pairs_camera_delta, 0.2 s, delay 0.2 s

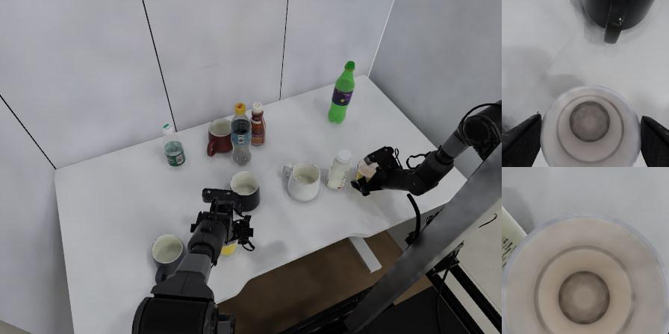R 352 32 1077, -33 0 94, 86 -41 30, 84. L -65 163 890, 3 22 97, 100 7 -5, 73. Camera 921, 0 -59 -81

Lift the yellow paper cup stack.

R: position x=+0 y=+0 z=+0 rotation rx=+0.1 ry=+0.0 rz=+0.0 grip=+1 | L: position x=+1 y=-6 z=-4 rotation rx=+0.7 ry=+0.5 rz=+0.1 grip=-2
